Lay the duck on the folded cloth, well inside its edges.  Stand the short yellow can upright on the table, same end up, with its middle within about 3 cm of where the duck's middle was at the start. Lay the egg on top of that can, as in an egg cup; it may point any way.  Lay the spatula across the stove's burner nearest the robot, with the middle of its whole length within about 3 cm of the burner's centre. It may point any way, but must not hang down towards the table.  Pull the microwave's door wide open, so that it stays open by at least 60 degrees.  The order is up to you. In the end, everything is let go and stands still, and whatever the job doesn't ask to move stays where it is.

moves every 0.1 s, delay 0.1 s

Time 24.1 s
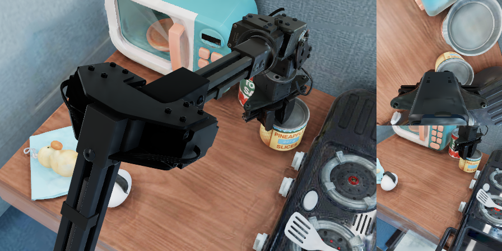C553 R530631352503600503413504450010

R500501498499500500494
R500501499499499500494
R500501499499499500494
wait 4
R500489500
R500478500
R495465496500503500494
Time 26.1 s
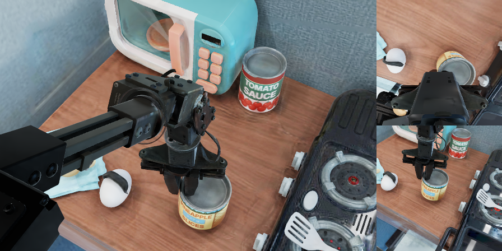C553 R498628323500600499401500516007

R501508500
R503502503502500499519
R502499502501500499519
R502498502501500499513
R502497503
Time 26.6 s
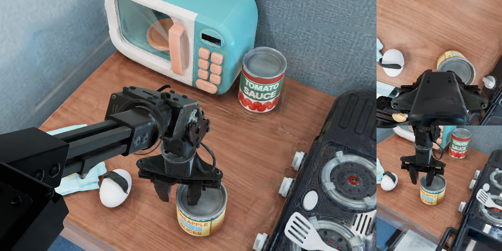C553 R497631322500600500402500517024

R502497503
R502497503
R502497502
R502498502
R501499502
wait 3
R500489500
R500480500
R484481505500500500510
R469486509501501499510
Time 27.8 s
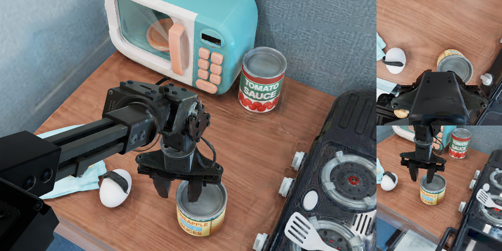C553 R496627322501600500402501518026

R454494512500499500517
R449498512500498500513
R460507509500498500511
R473515505499498500505
R488511502
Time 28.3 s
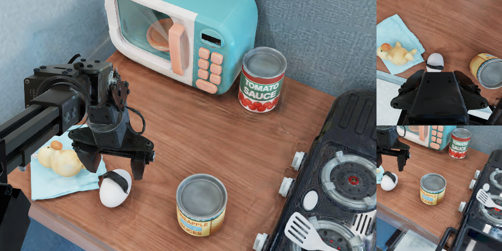C553 R477625329501600503402501519049

R496505499
R499502498
R500502499
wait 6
R502507498
R504515497
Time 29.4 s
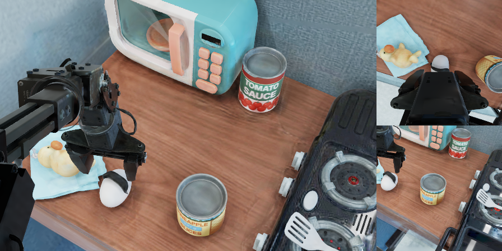C553 R475628330501600502402501519050

R503519497
R502520499
R502518499
R501516498
R501512499
